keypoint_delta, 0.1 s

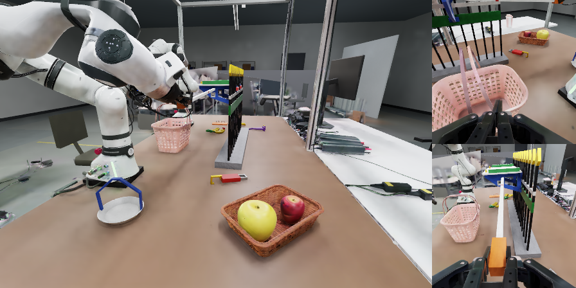R -121 92 728, 20 42 88, 97 1 -23, 25. L -419 187 1278, 72 50 -48, -56 0 -83, 0. Camera 454, 0 32 95, 100 0 0

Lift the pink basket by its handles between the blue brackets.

R504506508518500495471499507 L500500500
